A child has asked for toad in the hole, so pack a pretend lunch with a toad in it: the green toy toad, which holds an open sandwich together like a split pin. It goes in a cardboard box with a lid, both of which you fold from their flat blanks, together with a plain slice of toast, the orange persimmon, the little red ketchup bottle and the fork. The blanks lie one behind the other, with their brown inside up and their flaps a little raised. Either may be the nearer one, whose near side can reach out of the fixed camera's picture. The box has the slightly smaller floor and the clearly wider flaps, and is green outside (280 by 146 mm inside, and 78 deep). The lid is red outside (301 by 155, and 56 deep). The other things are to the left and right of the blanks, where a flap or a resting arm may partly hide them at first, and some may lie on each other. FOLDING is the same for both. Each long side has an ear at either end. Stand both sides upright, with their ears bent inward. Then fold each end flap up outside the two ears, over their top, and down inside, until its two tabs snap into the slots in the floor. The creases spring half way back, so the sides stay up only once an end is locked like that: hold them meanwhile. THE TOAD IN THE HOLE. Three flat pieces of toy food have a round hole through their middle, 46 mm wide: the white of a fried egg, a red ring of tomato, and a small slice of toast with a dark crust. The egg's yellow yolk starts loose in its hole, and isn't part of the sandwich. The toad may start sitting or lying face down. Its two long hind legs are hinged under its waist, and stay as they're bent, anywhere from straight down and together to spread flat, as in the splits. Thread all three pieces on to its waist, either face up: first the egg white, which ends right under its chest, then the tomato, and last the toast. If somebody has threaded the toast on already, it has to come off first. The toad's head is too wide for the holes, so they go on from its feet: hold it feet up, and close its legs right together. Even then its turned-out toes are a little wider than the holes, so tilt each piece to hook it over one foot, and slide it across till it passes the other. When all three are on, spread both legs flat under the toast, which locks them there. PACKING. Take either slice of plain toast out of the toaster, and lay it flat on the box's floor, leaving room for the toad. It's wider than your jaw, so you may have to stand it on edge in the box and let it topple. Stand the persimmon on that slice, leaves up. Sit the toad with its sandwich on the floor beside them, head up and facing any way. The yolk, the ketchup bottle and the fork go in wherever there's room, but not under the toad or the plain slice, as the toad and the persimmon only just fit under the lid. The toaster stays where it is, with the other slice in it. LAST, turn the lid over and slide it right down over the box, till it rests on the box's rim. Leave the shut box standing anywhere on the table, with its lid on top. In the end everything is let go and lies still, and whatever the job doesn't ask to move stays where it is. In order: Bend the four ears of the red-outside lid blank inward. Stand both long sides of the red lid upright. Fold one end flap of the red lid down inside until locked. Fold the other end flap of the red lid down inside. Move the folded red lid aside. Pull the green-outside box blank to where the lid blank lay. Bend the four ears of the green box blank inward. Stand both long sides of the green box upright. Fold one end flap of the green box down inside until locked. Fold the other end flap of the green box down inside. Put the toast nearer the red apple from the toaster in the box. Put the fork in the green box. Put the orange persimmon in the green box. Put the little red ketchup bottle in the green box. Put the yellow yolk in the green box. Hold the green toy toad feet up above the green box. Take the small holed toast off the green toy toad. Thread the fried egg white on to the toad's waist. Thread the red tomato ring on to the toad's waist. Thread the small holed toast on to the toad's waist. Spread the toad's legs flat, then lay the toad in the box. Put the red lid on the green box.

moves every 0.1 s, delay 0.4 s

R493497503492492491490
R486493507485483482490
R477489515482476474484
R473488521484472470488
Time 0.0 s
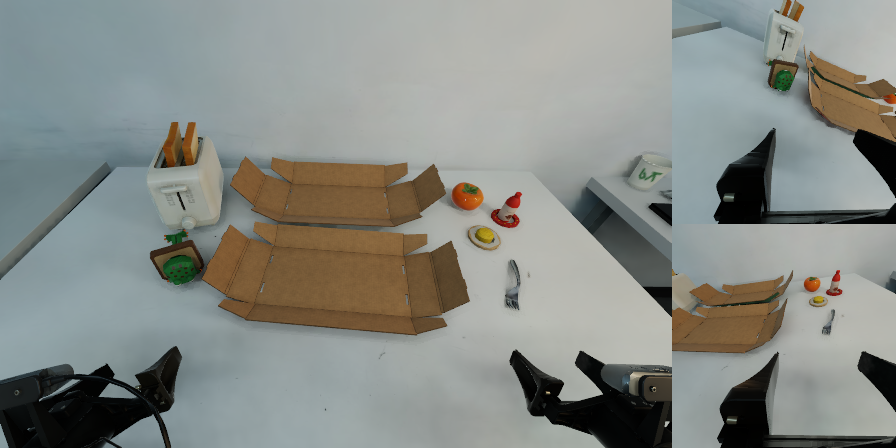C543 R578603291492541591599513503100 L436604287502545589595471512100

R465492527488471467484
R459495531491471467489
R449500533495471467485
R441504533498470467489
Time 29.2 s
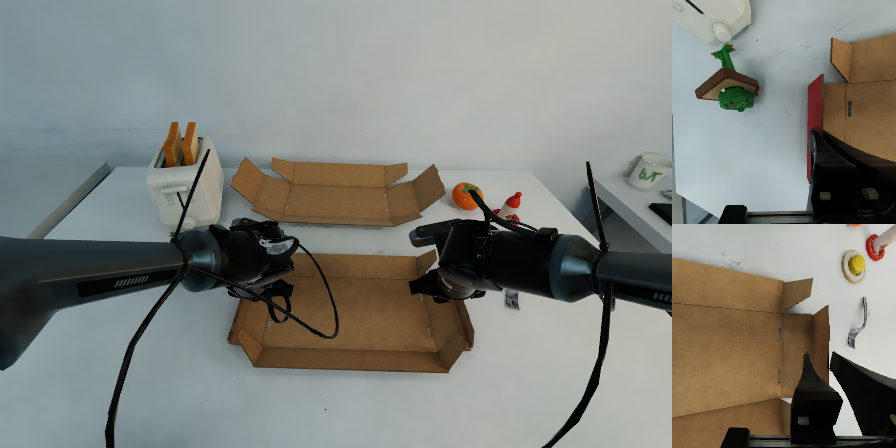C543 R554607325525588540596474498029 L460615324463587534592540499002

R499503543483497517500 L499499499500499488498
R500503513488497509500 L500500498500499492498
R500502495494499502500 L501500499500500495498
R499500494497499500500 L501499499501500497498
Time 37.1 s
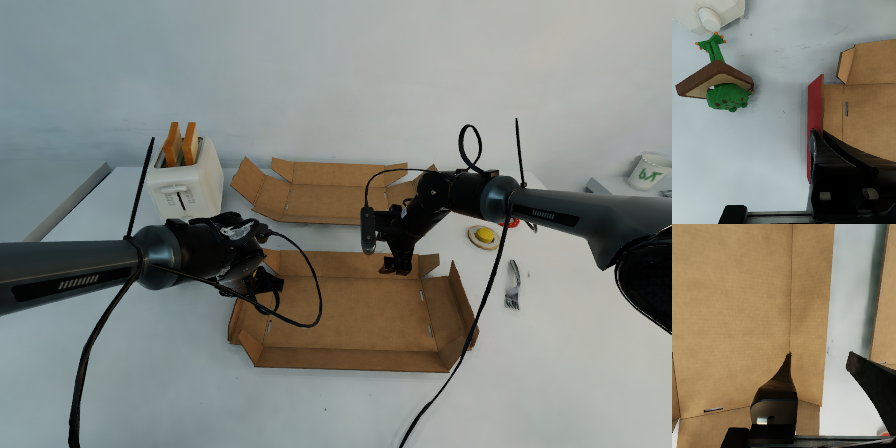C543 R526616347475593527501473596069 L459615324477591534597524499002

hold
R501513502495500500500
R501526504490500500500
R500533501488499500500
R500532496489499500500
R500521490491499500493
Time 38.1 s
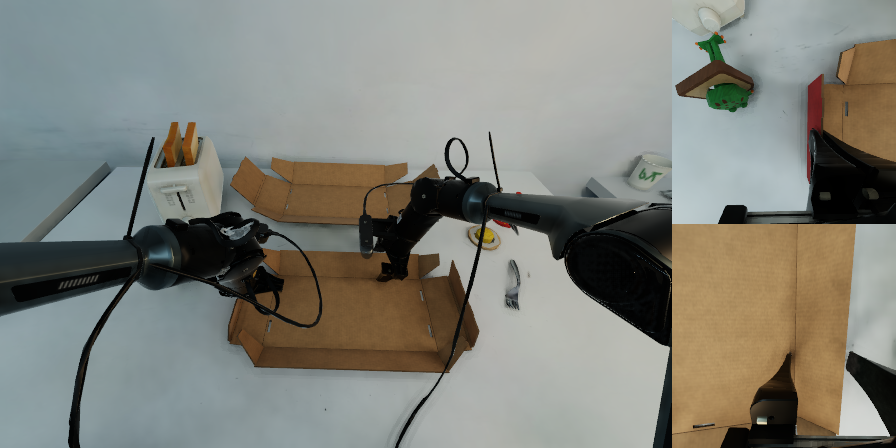C543 R526627348475596515502485599067 L459615324477591534597524499002

R500479484495499500485
R499477482494499500485
R498479480492500500485 L500500500500496499498
R498485485491500500485 L500500500500496499498
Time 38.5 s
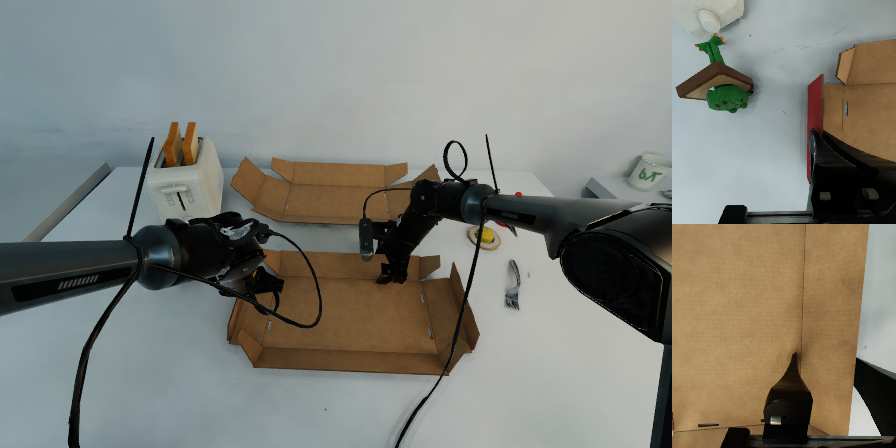C543 R527627345475596510502490599051 L459614324477591534597525496002

R498489489490500500485 L500500501500497499498
R498493492492499500485 L501500501500497498498
R499499492494499500487
R499501491496500500489
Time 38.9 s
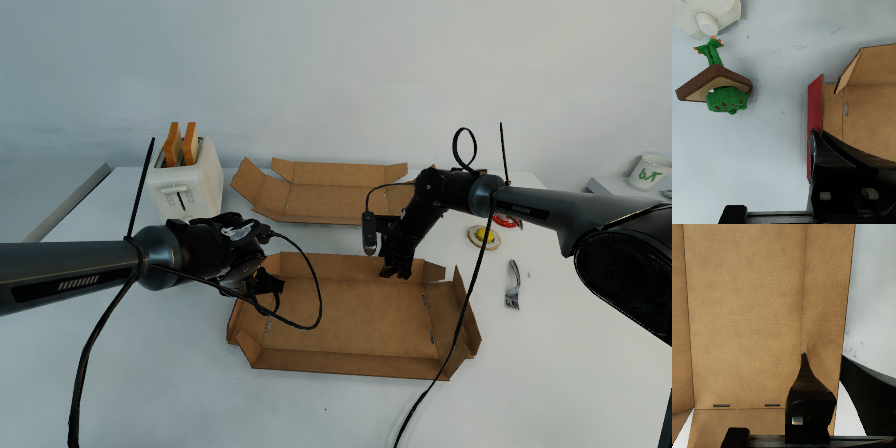C543 R527620343474596506502495600028 L459614324477591534597525496002

R499502491496500499492
R499502491496500499494
R499501494
R499502496
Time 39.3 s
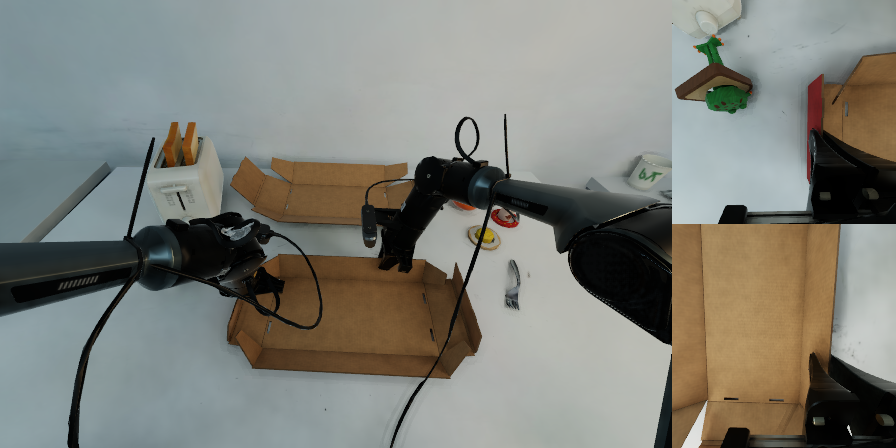C543 R526618342474596501502499600006 L459614324478591534597524498002

R499502496
R499502496
R499502496 L499500501500501501526
R499502496 L499500501500501501526
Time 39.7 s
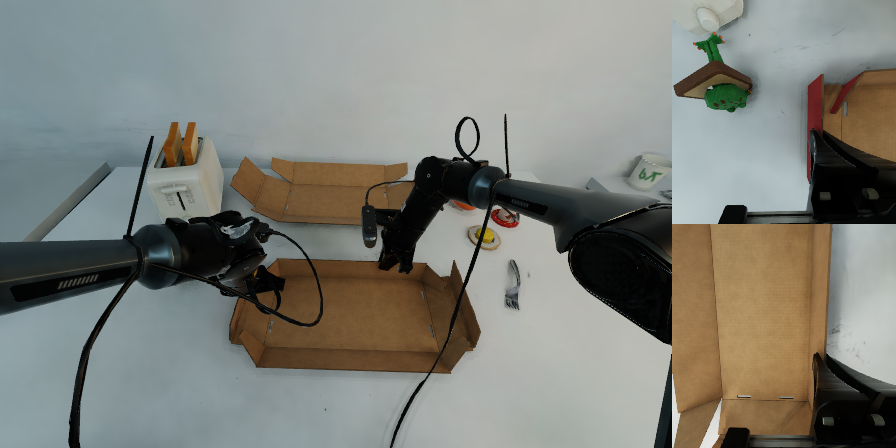C543 R526618342474597500502501600003 L459614324478592534597524499002

R500502497 L500501500500501501517
R500502497 L500502499
R500502498 L500502498
R500501498 L500502498499503502500
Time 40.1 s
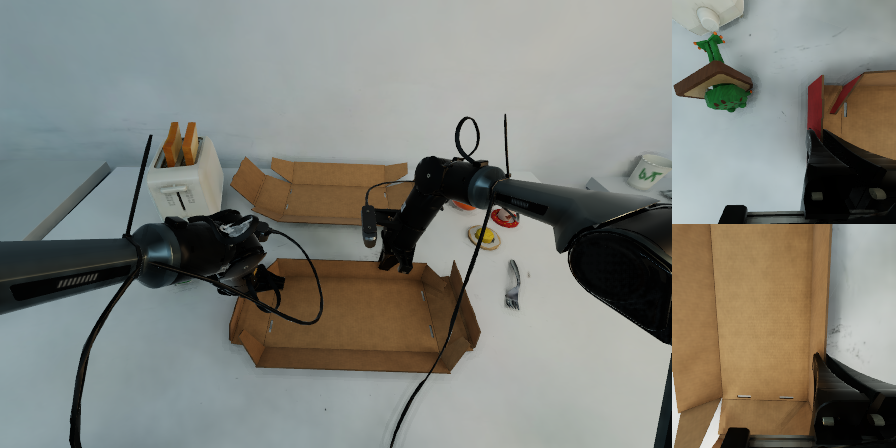C543 R526618342474597500502501600003 L459614325479592534597523500026

R501501498 L500502498499503502500
R501500500 L506486497504504496500
R500499501 L512470496509505490500
L511476469506506488524
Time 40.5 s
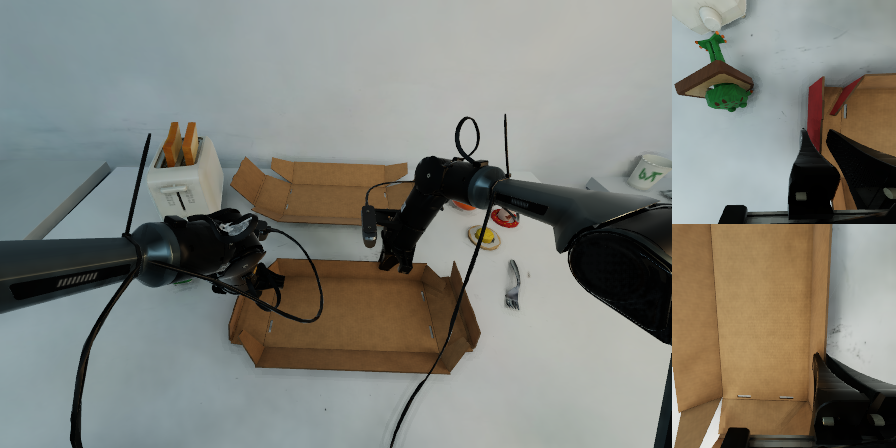C543 R526618341474597499503501600003 L459614325479592534597522501027

L508490442500507490524
L506505423495508492536
L505509418493509493525
L503509417493508493536
L502509417493507494524
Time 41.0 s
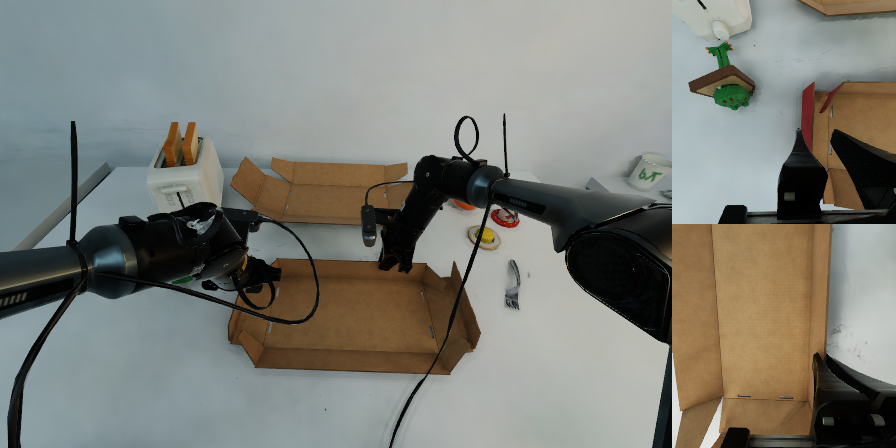C543 R526618341474597498503503600003 L461606314491591540599510500056

L499508443494505497512
L497506470497503499500
L497504489499503501500
L499503495500503501500
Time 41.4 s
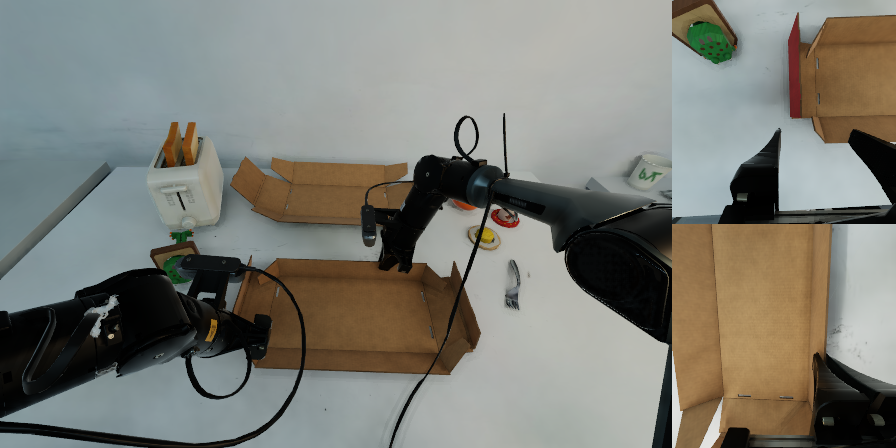C543 R526618341474597498503503600003 L464607291502594535600500493097

L498503496500503502500
L498503496500503502500
L498503497500504502500
L497503497500504502500
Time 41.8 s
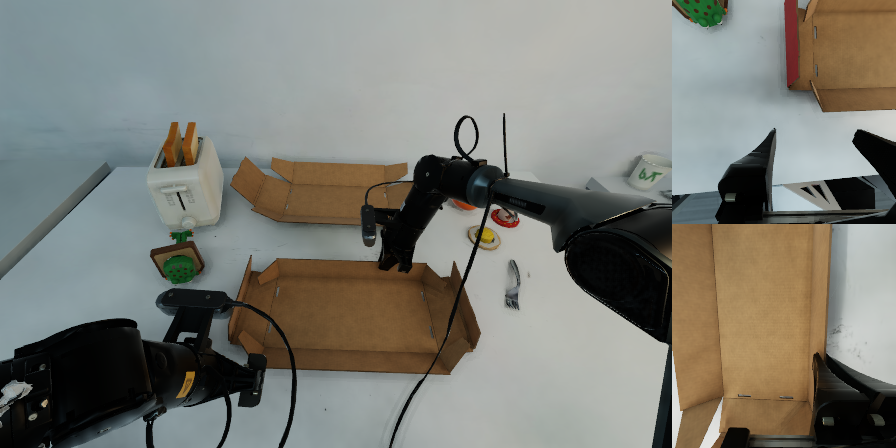C543 R526618341474597498503503600003 L463608285503594533600499494098

L497503497500504502500
L497503497500504502500
L497503497500503502500
L497503497500504502500
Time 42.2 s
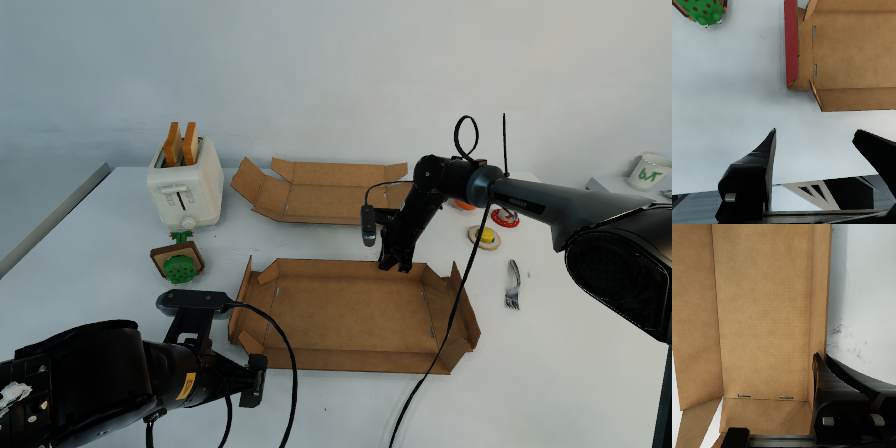C543 R526618341474597498503503600003 L463608284504594533600498494098

L497503497500504502500
L497526497500504502500
L497548497500504502500
L498551500500504504500
L500542503501504506500
L501527508502504505500
L500519510501504504500
R500500498 L500511515501505503500
R500500495 L500507519500505503500
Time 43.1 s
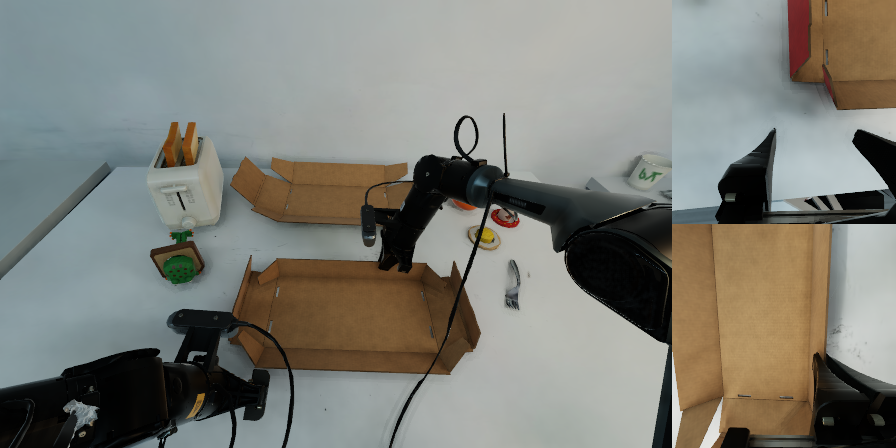C543 R526618341474597498503503600003 L463621284500595531600501495098

R500500494 L501497523500505502500
R500500493 L503489524500505500500
R500501492 L503485523500504499500
R499500490 L503483523
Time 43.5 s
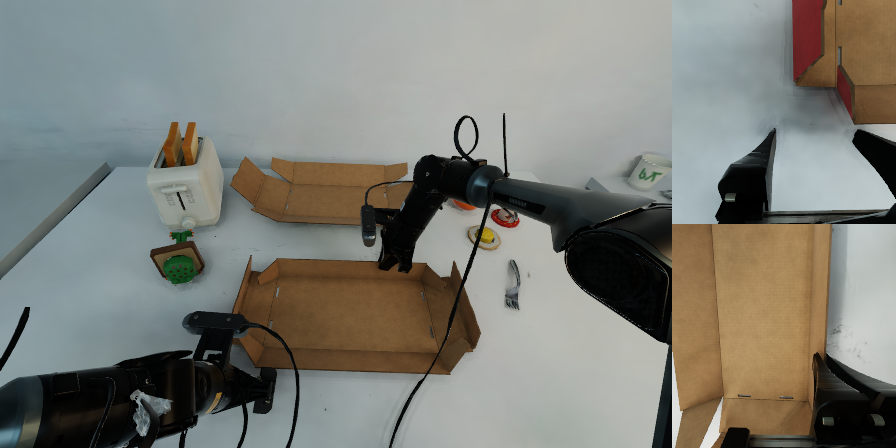C543 R526618341474597498503502600003 L462626290498595532600504495098

R498501487498497501499 L504484533498506499500
R498501485498497501499 L504486543495511499500
R497500487498496500499 L514493539493525495500
R495500488498495500499 L525500529493536491500
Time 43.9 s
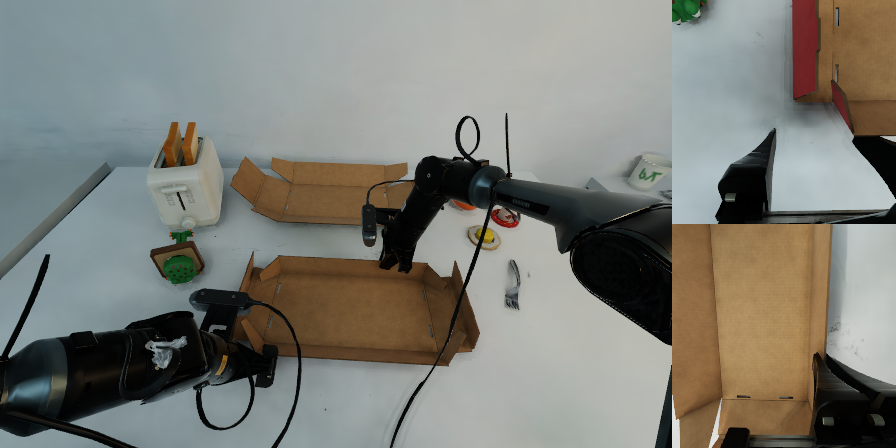C543 R527618342475597501505500600003 L462622296498595531600504494098

R493500487497494500499 L533497518500530498500
R492500487497494500499 L534491512507518508500
R491500489497494500499 L531488507511507515500
R489500490496494501499 L532488506512504516500
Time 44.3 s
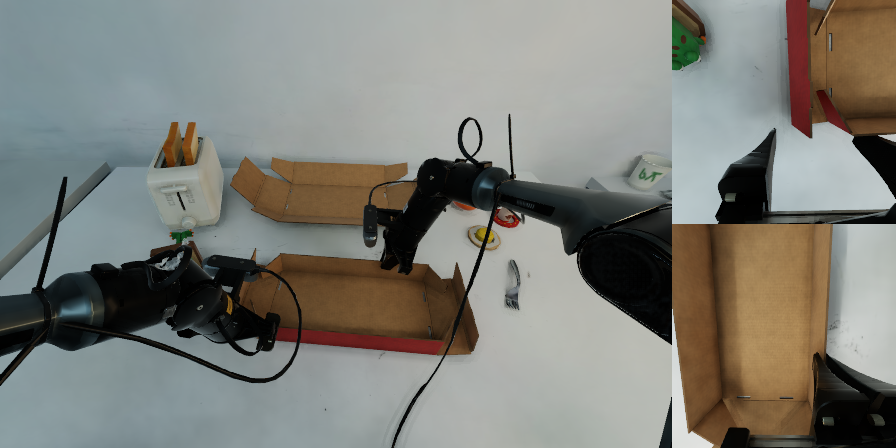C543 R527618342475597503508499600003 L465620307509598519596497472098

R490501491496495501499 L529490504511508512492
R491501492496495501499 L525493502510512509492
R492502491495496502499 L521496502507515503485
R493502491495496502499 L519499501504515500485
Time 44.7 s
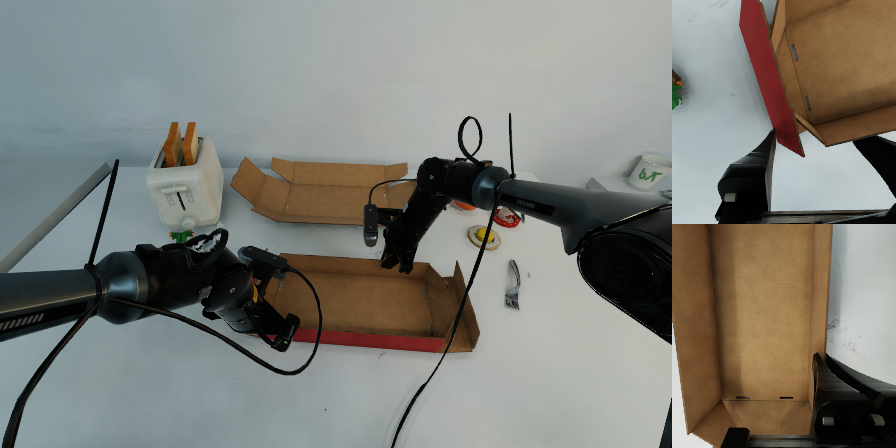C543 R528618343476597504507498600003 L472618308496597523592513464099

R494502491495497502499 L517500501502516498485
R495502491495497502499 L518502500502516497489
R495502493496497502499 L518502500502514496493
R495501494496497502499 L517503499501510496500
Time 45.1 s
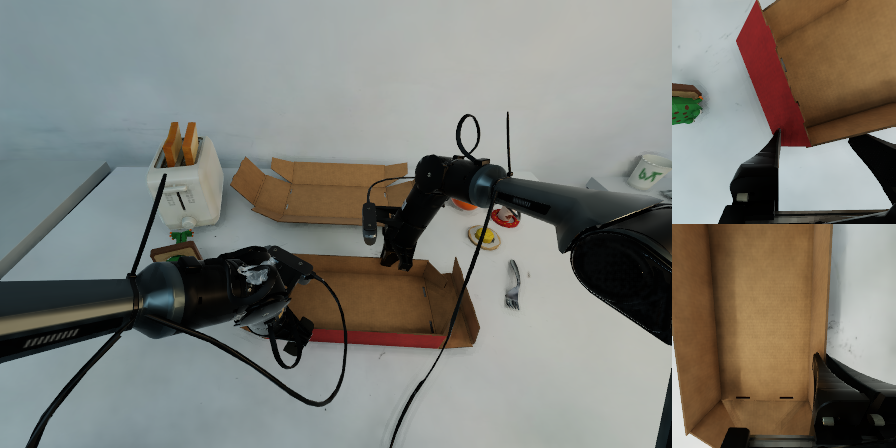C543 R527618344476597504505498600003 L475616308489595530587523457078

R495500495496497502499 L515504499501508496500
R495500496496497502499 L514504498501507497500
R495500495496498502534 L513504498501507497500
R495500494496498502534 L513505498501507497500
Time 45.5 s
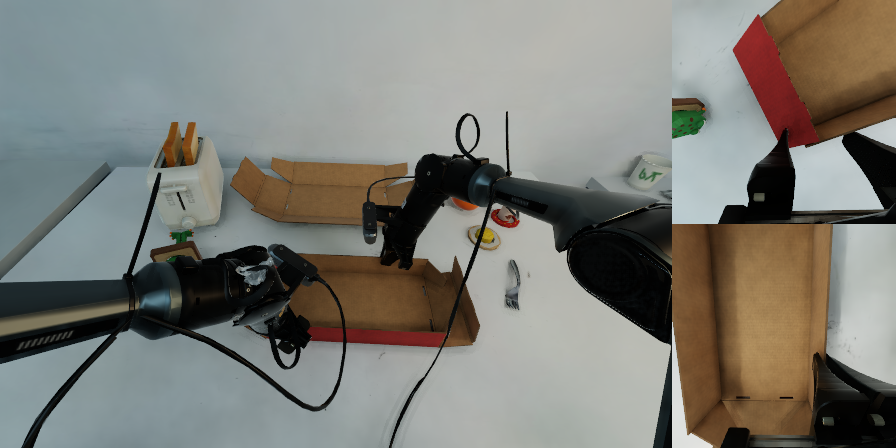C543 R527618344476597503504498600003 L476616308491595531584524451070

R495500494497499502524 L512505498500507497500
R495499496498499502505 L509506497500506498500
R496499496 L508506496500505499500
R496499496 L507506496499505499500
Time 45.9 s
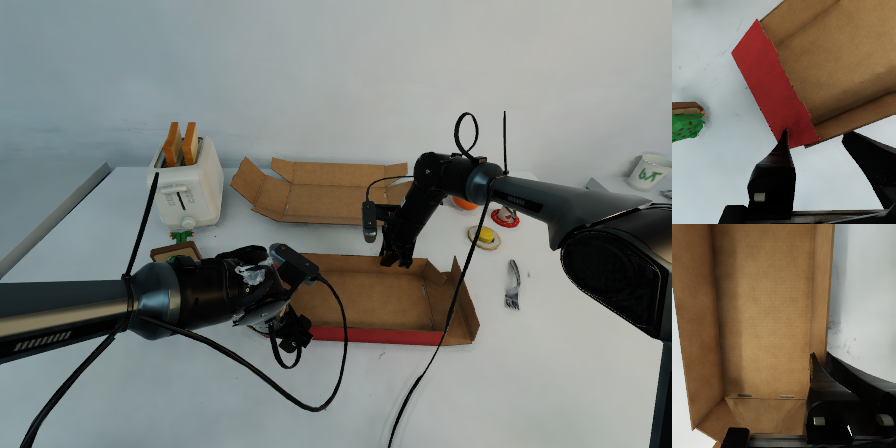C543 R527618344476597501503500600030 L478615308493594532584523450069

R496499497 L507506495499505499500
R496482497500500503500 L507506495499505499500
R496464497502500504500 L507506495499505499500
R496452487501515503500 L507506495499505499500
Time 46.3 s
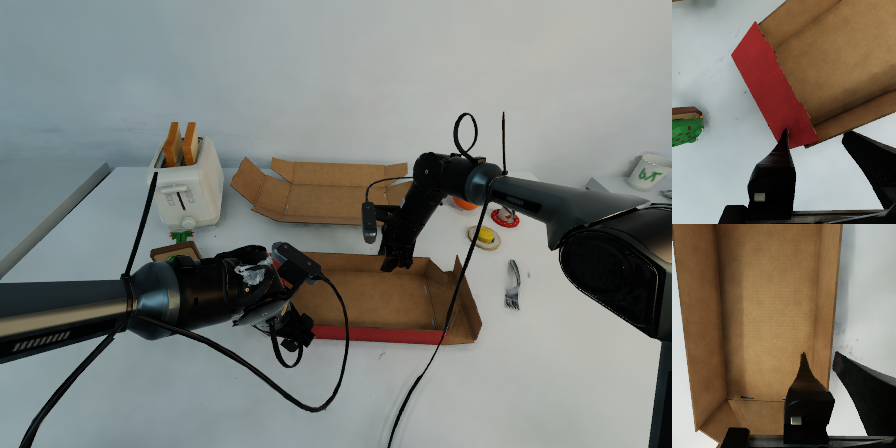C543 R527618344476597500502500600035 L478615309495594533583522449069

R496446478499530503500 L507506495499505499500
R508463474499542505513 L507506496499504499500
R521483474499546507513 L507506496499504499500
R529497478501547509520 L506506496499504499500
R533500485503549509514 L506506495499504499500
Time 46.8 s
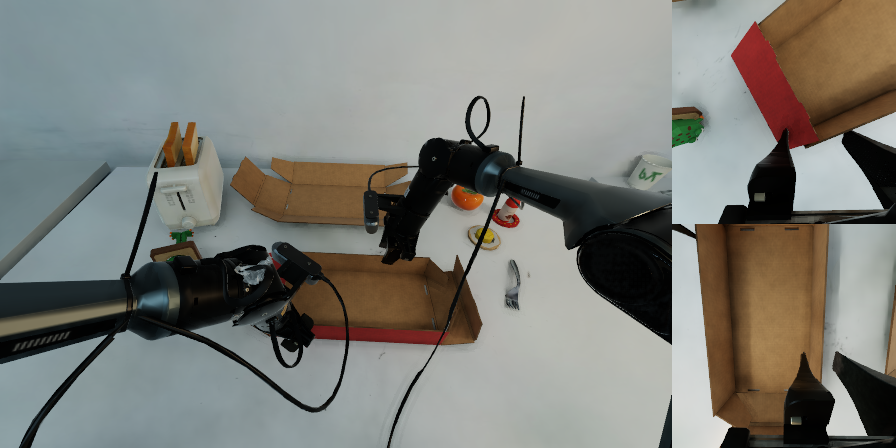C543 R526606342474596506514498599035 L478615309495594533583522449069

R535498487504549510520 L506506496499503499500
R535497487505549510514 L505506495499503500500
R535497487505549510520 L505506495499503500500
R536498487505549510514 L505506495499503500500
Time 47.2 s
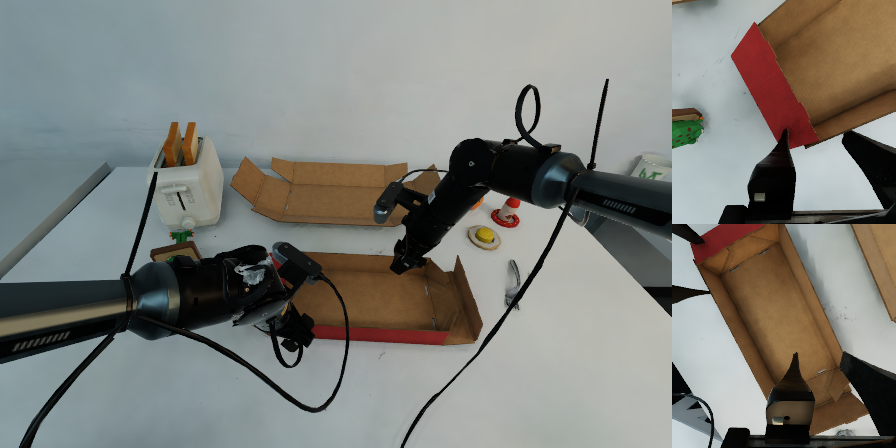C543 R534602332475595516560502580060 L479615309495594533583522448069

R536498487505549510520 L505506495499503500500
R537498486505549510514 L505506495499503500500
R525498491504534507507 L505506495499503500500
R512498497503518504500 L505506495499503500500
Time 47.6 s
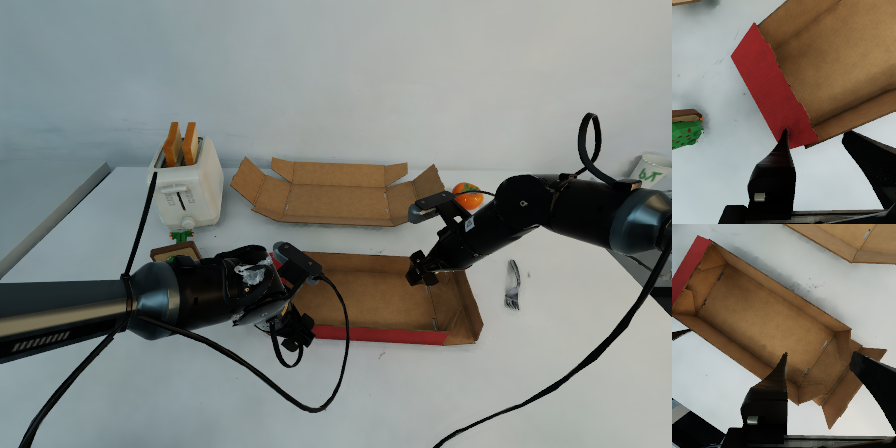C543 R547602326482592534594506533089 L479615309495594533583522448069

R502498501502506502500 L504506496499503500500
R499498501 L504506496
R498498501 L504506496
R498498501 L504506496
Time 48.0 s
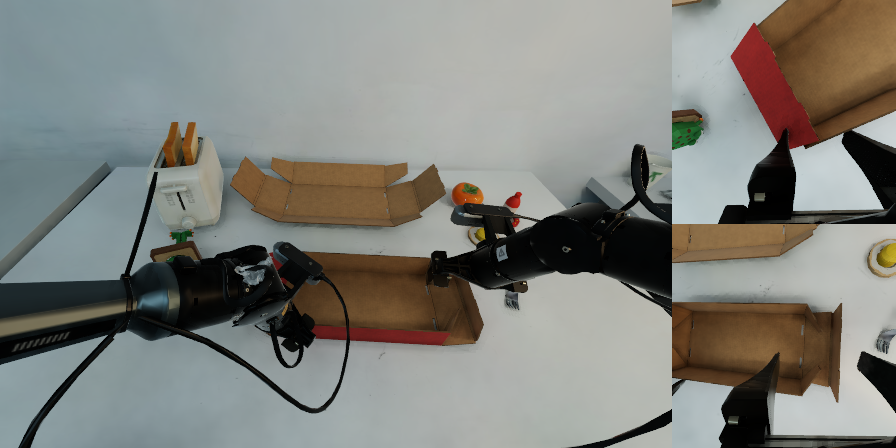C543 R556602324491591541599510498098 L479615309496594533582522448069

R498498501 L504506496
R498498501 L504506496
R498498501 L504506496
R499498500 L504506496
L504506496
L504506495
L504506496
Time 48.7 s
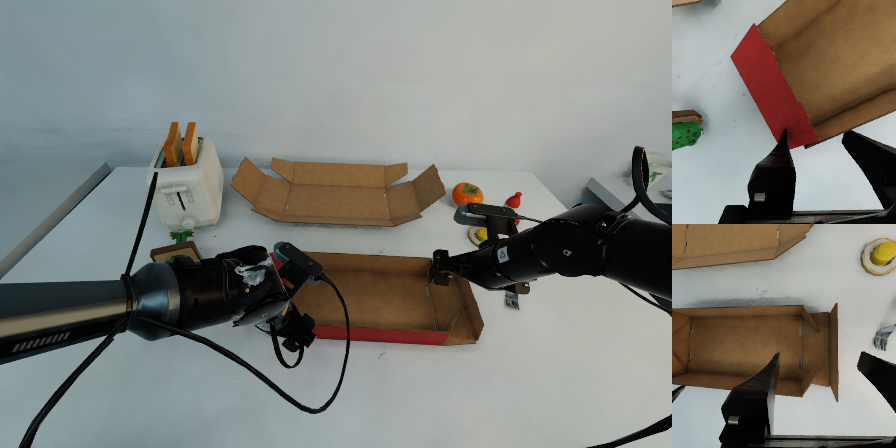C543 R556602324492590542599511497098 L479615309496594533582522448069

L504506496
R505513501495500505500 L503505498
R510525502490501509500 L503504500
R509535502486499514500 L503504500
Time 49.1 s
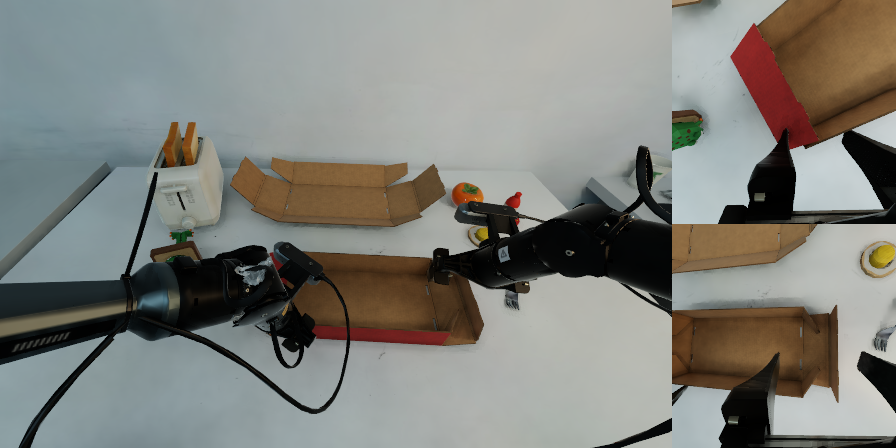C543 R556602324491590543599511497098 L479615309496594533582522448069

R505540500483497517500 L503504500
R499544500486495519500 L502505499
R496548498489495519500 L501505499
R485532497493496517500 L501505499
R476513500497498515500 L501505499
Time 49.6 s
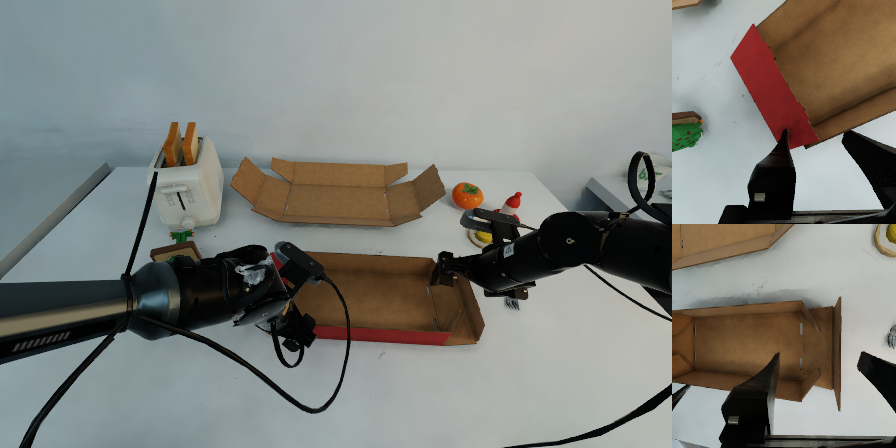C543 R558612325477592530596526494098 L479615309496594533582522447069

R476491502500499515500 L501505499
R480481501500499515500 L501505499
R480474499500499519500 L501505499
R478468498500498522500 L501505499
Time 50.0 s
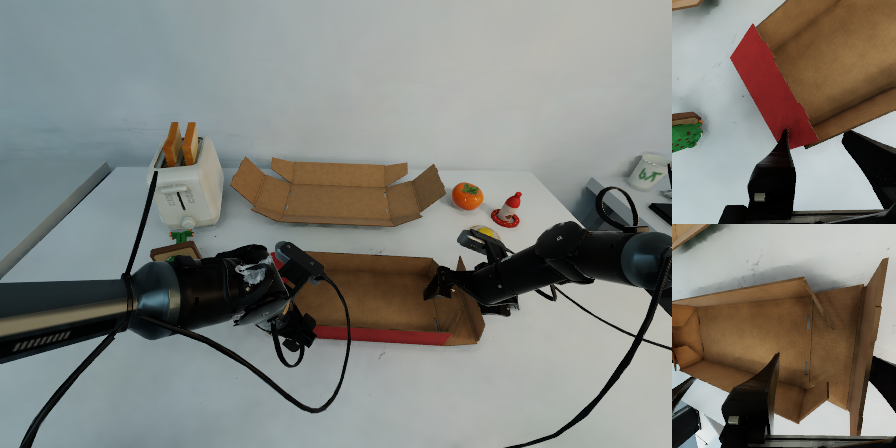C543 R555621324461589523591541495099 L479615309496594533582522447069

R479471499500497524500 L501505499
R481476500501497524500 L501505499
R483480500501497523500 L501504499
R483483499501497524500 L501504499
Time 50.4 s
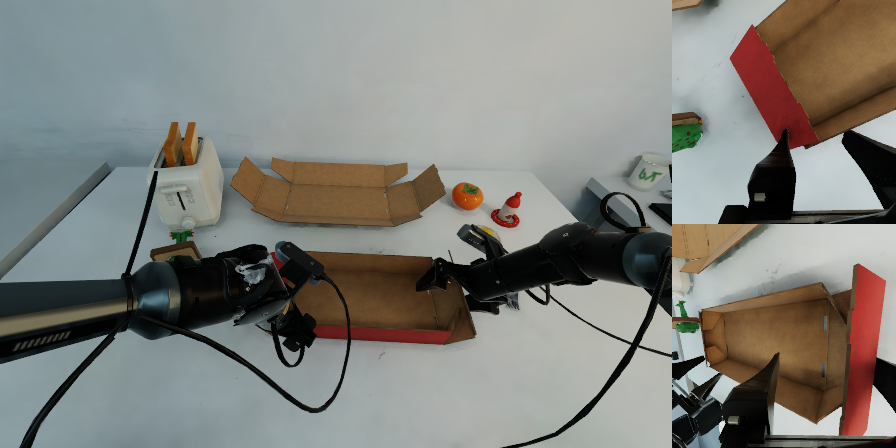C543 R550615325448582524583555494099 L479615309496594533582522447069

R485488496500497518500 L501505499
R487491494499497512500 L501505499
R489494494498497508500 L501505499
R490495493498497507500 L501504498
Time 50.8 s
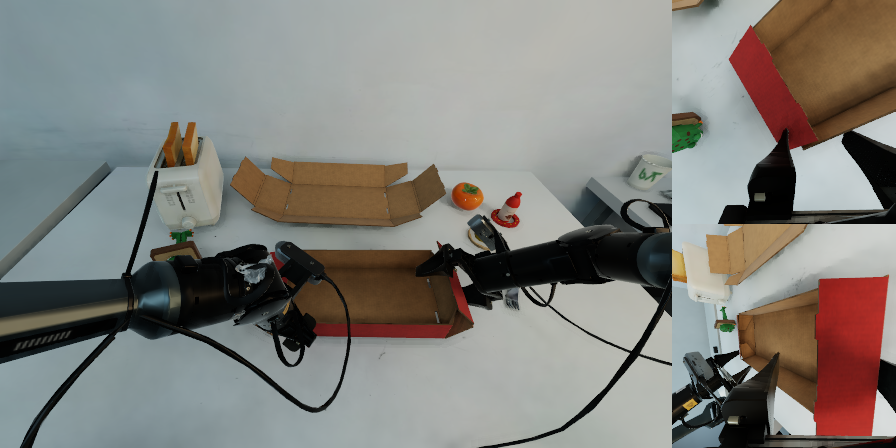C543 R548610327432569527570571495099 L479615309496594533582522447069

R490495493498496506500 L501505498
R490495493498496506500 L501505499
R490495493498496506500 L501505499
R490495493498496506500 L501504498
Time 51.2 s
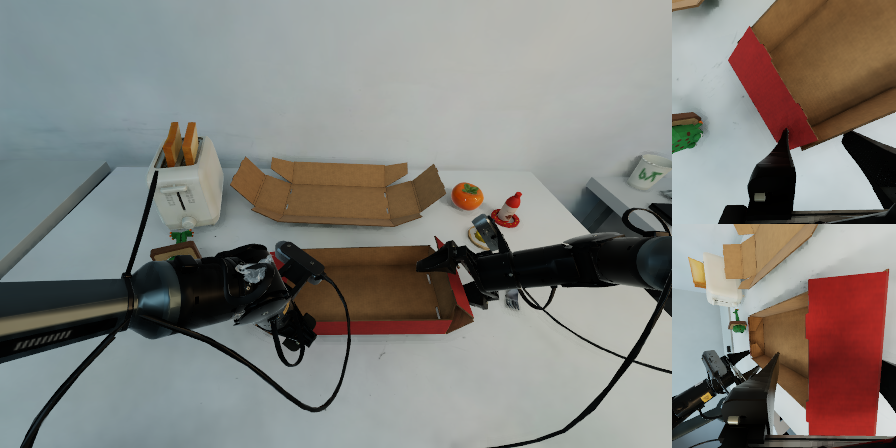C543 R547609328429565528566575495099 L480615309496594533582522447069

R490495493498496506500 L501505498
R490495493498496506500 L501505499
R490495493498496506500 L501505499
R491496494498497505500 L501504498
R493497496499498503500 L501504498
R496498498 L501505498
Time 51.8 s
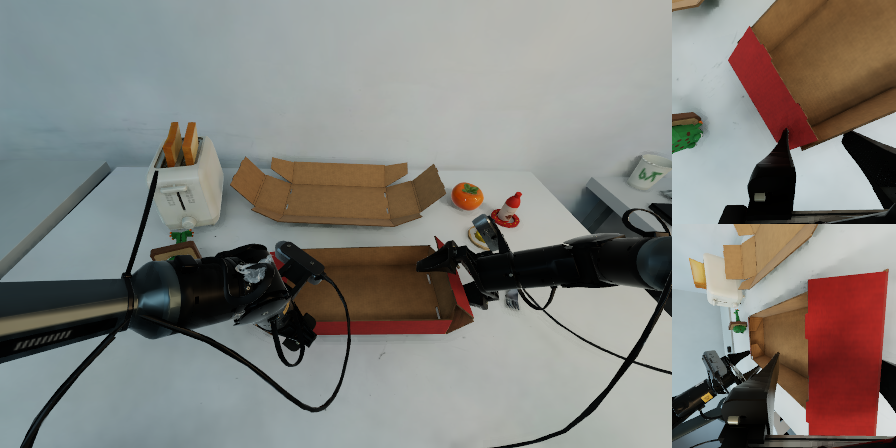C543 R547609327428564528565575495099 L480615309496594533582522447069

R496499498 L501505498
R496499498 L501505498
R496499498 L501505498
R497499498 L501504498
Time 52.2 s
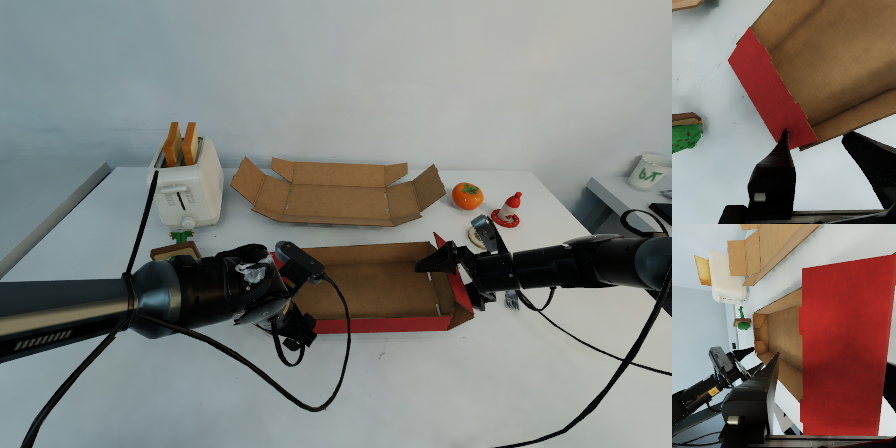C543 R546608326426562526563577495099 L480615309496594533582522447069

R497499498 L501504498
R497499498 L501505498
R497499498 L501505498
R497499498 L501505498
R497499498 L501505498
R497499498 L501504498
L501504498
L501504498
R504502503 L501504499
R506503504 L500504498
